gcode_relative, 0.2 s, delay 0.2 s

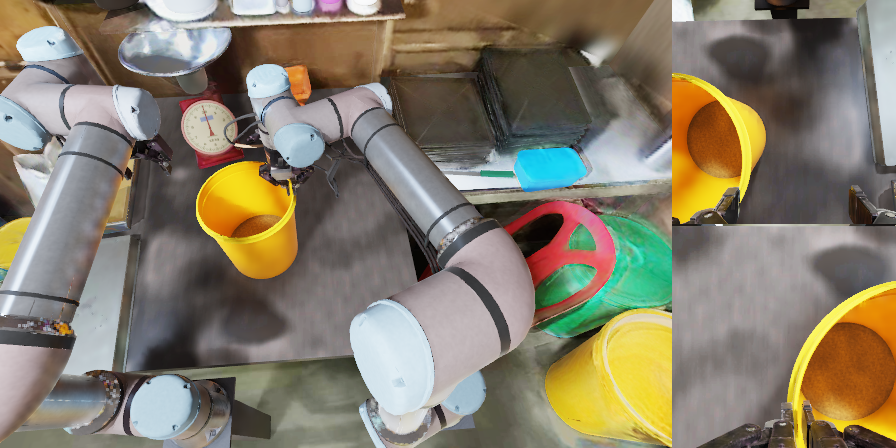R 457 33 1106, 0 -2 -100, 0 100 -2, 10. L 461 348 1187, -1 -7 -100, -1 100 -7, 87. Camera -96 -49 1800, 54 -3 -84, -7 -100 -1

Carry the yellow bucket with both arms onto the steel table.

T1 G91 G1 X0.1 Y-0.8 Z1.1 A0.0 B0.0 C0.0 S9.2
T2 G91 G1 X0.0 Y0.0 Z0.0 A0.0 B0.0 C0.0 S87.6
